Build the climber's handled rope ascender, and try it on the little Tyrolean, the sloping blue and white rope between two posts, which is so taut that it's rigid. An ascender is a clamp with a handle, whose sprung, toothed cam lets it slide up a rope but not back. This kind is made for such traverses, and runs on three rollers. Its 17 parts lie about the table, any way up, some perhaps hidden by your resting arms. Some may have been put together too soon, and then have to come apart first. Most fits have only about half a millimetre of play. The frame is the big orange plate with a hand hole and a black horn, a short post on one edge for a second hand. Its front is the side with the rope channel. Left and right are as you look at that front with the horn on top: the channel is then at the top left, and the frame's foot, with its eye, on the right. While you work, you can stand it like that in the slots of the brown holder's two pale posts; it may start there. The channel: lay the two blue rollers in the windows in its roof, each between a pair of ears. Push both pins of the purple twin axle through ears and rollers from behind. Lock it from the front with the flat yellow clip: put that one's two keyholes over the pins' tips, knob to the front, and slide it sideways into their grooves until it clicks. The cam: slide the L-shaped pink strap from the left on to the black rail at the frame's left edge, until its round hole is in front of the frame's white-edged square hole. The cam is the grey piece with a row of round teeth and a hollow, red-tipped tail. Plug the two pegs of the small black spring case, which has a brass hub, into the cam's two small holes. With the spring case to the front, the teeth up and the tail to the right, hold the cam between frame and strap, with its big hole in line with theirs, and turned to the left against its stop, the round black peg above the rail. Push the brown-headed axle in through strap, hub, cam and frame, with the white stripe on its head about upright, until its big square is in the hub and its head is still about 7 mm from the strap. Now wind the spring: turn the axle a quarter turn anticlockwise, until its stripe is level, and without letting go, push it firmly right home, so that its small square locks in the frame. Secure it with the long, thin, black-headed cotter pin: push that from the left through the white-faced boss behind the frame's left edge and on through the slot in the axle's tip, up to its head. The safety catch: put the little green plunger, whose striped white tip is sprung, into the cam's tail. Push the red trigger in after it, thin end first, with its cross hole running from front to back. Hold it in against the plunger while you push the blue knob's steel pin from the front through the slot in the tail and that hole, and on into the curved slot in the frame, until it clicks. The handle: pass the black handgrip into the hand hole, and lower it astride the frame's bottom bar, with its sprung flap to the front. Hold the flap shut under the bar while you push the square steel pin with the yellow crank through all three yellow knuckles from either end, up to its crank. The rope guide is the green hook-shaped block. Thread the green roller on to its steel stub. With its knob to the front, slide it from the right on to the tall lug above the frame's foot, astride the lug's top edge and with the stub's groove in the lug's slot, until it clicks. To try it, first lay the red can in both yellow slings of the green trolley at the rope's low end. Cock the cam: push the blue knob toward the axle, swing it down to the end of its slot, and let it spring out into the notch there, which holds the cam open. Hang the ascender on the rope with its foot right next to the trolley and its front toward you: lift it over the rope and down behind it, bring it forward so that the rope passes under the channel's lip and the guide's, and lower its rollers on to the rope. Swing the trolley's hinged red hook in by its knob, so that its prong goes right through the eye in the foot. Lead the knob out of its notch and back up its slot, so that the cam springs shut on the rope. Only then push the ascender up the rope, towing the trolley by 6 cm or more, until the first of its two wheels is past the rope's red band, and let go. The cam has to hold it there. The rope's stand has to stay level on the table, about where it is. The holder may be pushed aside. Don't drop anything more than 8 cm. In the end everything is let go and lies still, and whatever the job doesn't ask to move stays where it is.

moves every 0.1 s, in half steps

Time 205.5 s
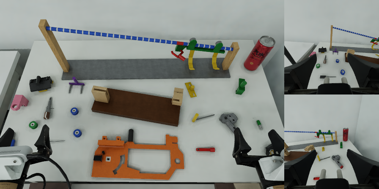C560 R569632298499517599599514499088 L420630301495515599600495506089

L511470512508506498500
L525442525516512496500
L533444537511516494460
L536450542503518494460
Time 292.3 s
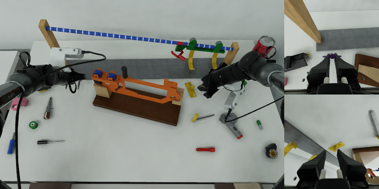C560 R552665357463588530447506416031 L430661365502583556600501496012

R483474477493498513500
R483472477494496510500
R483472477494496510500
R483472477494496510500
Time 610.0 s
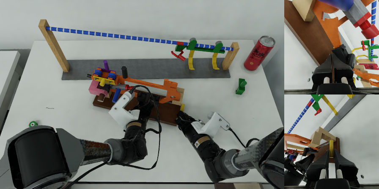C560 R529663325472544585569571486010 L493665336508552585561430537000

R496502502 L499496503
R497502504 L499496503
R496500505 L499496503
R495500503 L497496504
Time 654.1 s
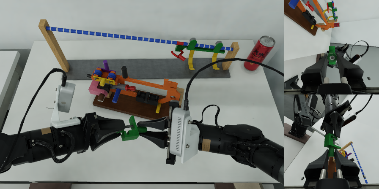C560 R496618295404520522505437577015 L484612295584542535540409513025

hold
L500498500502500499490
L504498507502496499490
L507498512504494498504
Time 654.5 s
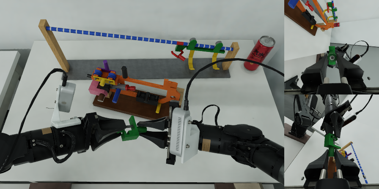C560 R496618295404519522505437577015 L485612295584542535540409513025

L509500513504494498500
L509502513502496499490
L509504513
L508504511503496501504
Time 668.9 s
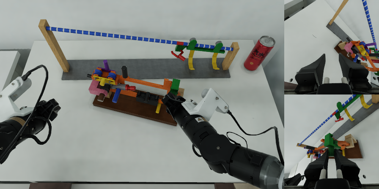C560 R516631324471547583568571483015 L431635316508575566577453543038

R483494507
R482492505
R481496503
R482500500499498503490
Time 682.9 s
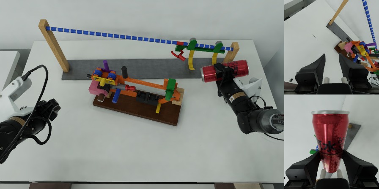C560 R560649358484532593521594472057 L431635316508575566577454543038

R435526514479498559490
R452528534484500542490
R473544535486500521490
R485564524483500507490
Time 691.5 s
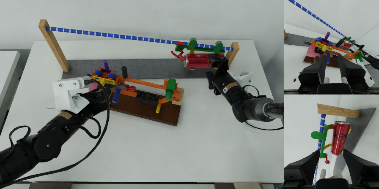C560 R557648366478531593514595472067 L469627328538540583588456481030

R537526454499484417463 L503522496522492542500
R541524453499482408463 L500532487517494550500
R541522453501484407478 L500544475510500553500
R539522454500484410500 L501552468504506554500
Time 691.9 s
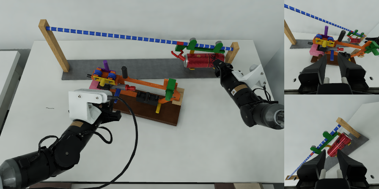C560 R562643361483530594560578486031 L470634326526543587596482480030

R534524457497486418500 L506546469499510546500
R533526460494488424500 L510536472498514535500
R530532462492492434500 L507518483500510521500
R527536465490494442500 L504502491503508510500
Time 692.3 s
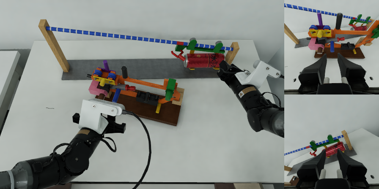C560 R566638357488528595589546498031 L472640322521550584597499476030

R524540469487494450500 L501494497505506504500
R523542470486496456500 L499492498505504502500
R518542475486498465500 L502492499505504502500
R515542476485498472500 L502492499504504503500
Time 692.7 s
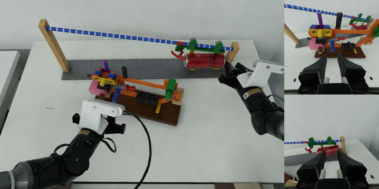C560 R568635355491526596597522503031 L471640322521550584597500476030

R510548481484500486500 L502492499503504501500
R509554484482502496500 L502494499
R505558484480502501500 L502494499
R504556486480502501500 L502494499
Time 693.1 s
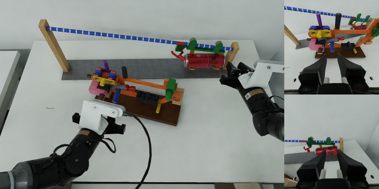C560 R569634354492526596598517503031 L472640322521549585597501475030

R502556487481502503500
R502556487481502503500
R502550490481502503500
R502538492486502503500
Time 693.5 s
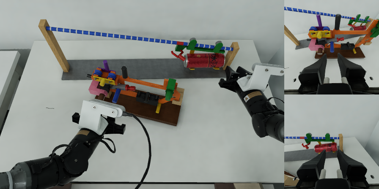C560 R569639353493531595598517502031 L472639322522549585597501474030

R500522496492502502500
R499510498
hold
hold
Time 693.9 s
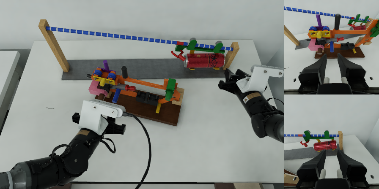C560 R569641353493534594598518501031 L472639322522549584597501474030

hold
hold
hold
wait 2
L507502517502502499500
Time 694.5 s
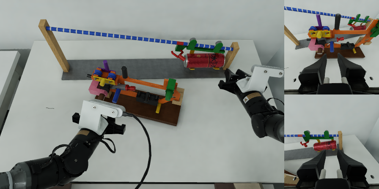C560 R569641353493534594598518501031 L472639322522549584597501474030

L513506534503502496500
L514506531
L513512529
L510516527
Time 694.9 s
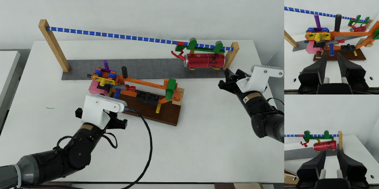C560 R569641353493534594598518501031 L473641326523548584596500473030

L509516525502498499500
L508514523
L505510522
L503506519
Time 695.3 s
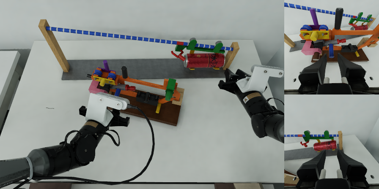C560 R569641353493534594598518501031 L474644329524549584596500473030

L501504520503496496500
L502504517
L501504515
L500504513
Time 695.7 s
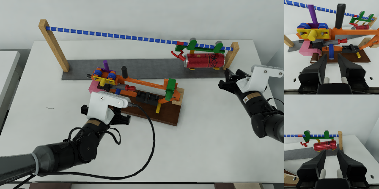C560 R569641353493534594598518501031 L475645331523549584596499473030

L499500512
L498496510
L498492508
L497492506
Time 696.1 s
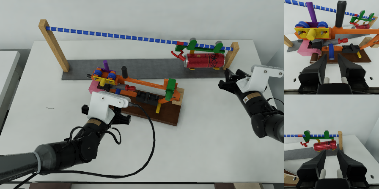C560 R569641353493534594598518501031 L475646331524549584596499473030

L497492506
L498494505
L498494505
L498494505
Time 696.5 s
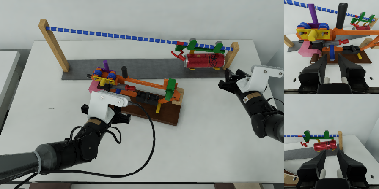C560 R569641353493534594598518501031 L475646332523548585597499474030

L499496503
hold
hold
hold
L500500500498500501476
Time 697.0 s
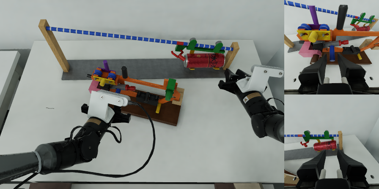C560 R569641353493534594598518501031 L475645332523548585597499475024

L500500500498500501476
L499502498498500501489
L499502498498500501493
L499502498498500501493
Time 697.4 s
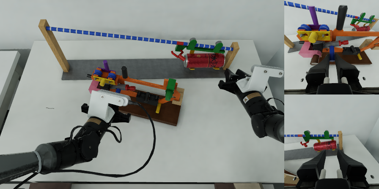C560 R569641353493534594598518501031 L475645332523548585597499475014

L499502498497500499493
hold
hold
L496504500500500500490
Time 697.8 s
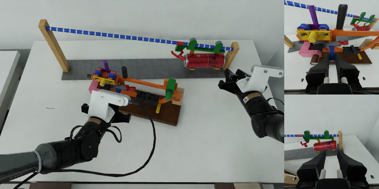C560 R569641353493534594598518501031 L475645332523548585597499475014

L489506501499500503490
L483508502
L481508503500500504490
L478506505
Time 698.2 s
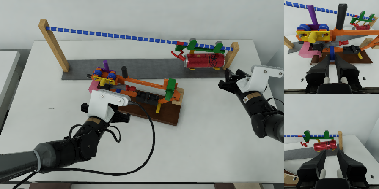C560 R569641353493534594598518501031 L475646333524548584596501473014

L478506505
L480506504
L481506503
L481506503
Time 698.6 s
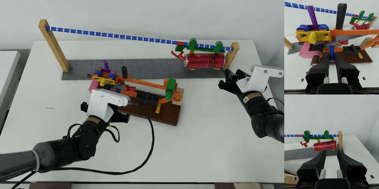C560 R569641353493534594598518501031 L474646333524549584596501471014

L481506503
L480506504
L481506503
L488504502
L492502502
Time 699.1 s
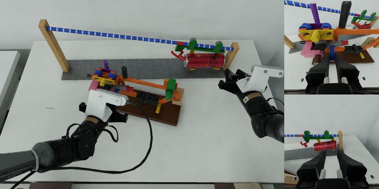C560 R569641353493534594598518501031 L473646333523549584596501473014

L494500501
L494500501
L496500500
L496500502
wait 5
L501502502504500500490
L504504503507500501490
L502512504506498499490
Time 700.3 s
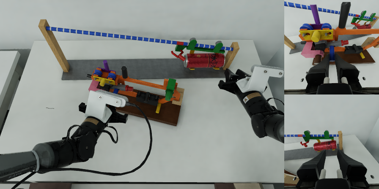C560 R569641353493534594598518501031 L473646333523547585596502473014

L500520504
L497520504
L497522504
L497522504497498499490
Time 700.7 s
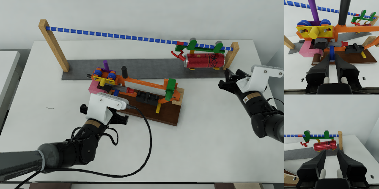C560 R569641353493534594598518501031 L473649333523545586596503472014

L496524502495498498490
L496524502495498498490
L498518501
L498510501
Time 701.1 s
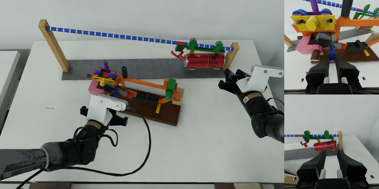C560 R569641353493534594598518501031 L472652333523548585596503473014

hold
hold
L504498503
L504498503
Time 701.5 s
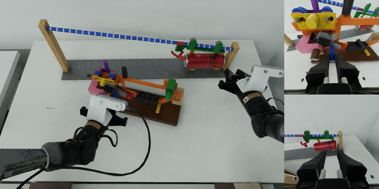C560 R569641353493534594598518501031 L472653333522548585596502473014

L504498503
L504496503
L504496503
L503496501
L503496501
L503496501
L503496501
L503498501
L492506506
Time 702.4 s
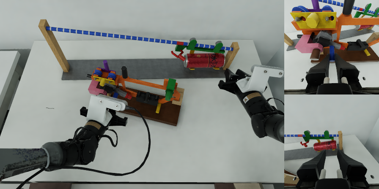C560 R569641353493534594598518501031 L472653333522548585596502474014

L483512511506502499490
L482510509
L483512507
L486512507502498499490
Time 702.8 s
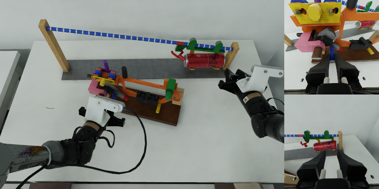C560 R569641353493534594598518501031 L470655334524547585596502472014

L488510507
L495510503
L499512503499496498490
L502516499496496497490
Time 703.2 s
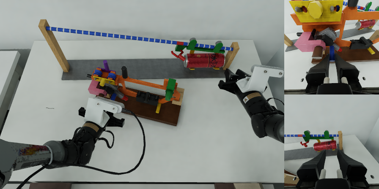C560 R569641353493534594598518501031 L470656334524545586596502472014

L504520498493496499490
L505524497491498500490
L505522497492498502490
L504522498492498502490
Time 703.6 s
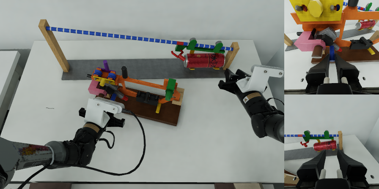C560 R569641353493534594598518501031 L470656334524545586596502472014

L504520498492498502490
L504520498492498502490
L504520498492500502490
L504520498492500502490
